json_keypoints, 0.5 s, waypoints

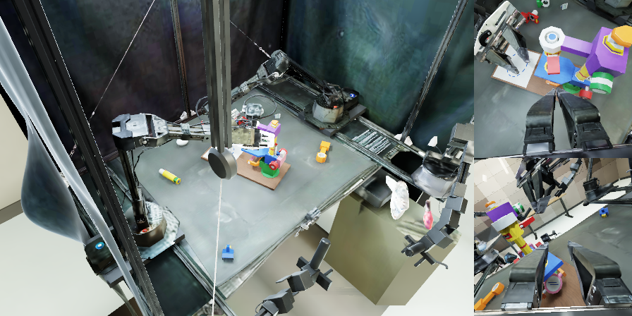R 59 30 152, -95 28 11, 20 87 -45, 27. L -44 40 202, 46 -54 -71, -75 -66 1, 0. Camera -682 661 1017, 54 -46 -71, -66 -75 0
{"right": {"points": [173.8, -3.3, 138.7, 54.5, 9.5, 162.3, 64.0, 50.4, 140.9]}, "left": {"points": [-98.8, 104.6, 286.2, -51.3, 33.2, 201.7, -36.2, 46.3, 201.5]}}

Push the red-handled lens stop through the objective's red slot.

{"right": {"points": [173.9, -3.1, 138.9, 54.7, 10.0, 162.2, 64.0, 50.1, 141.3]}, "left": {"points": [-87.0, 94.5, 285.5, -39.1, 23.4, 201.0, -24.0, 36.5, 200.8]}}
